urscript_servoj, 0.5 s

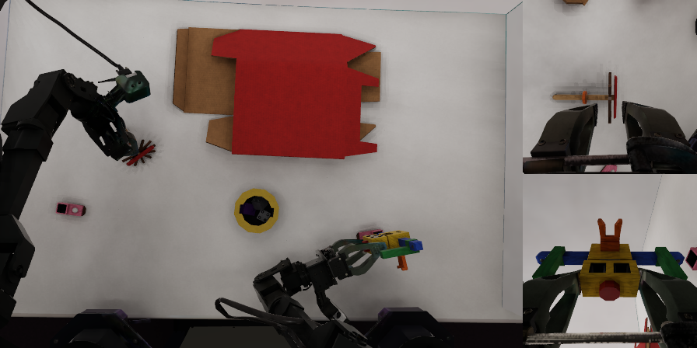R joints 62 37 38 -49 101 -102, 210 -217 134, 37 -93 1, -1 -2 -100, 59. L joints 2 35 -3 -13 76 57, 411 253 71, -30 -23 -93, -74 -55 38, 30. Camera 298 -4 854, 7 -1 -100, -1 -100 1
servoj([1.0864, 0.6521, 0.6713, -0.8635, 1.7624, -1.7795]) # right
rq_move(25) # right
servoj([0.0310, 0.6092, -0.0452, -0.2257, 1.3187, 1.0026]) # left
rq_move(138) # left

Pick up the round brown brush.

servoj([1.0877, 0.6590, 0.6693, -0.8612, 1.7586, -1.7747]) # right
rq_move(183) # right
servoj([0.0263, 0.6251, -0.0341, -0.2273, 1.3018, 1.0037]) # left
rq_move(137) # left
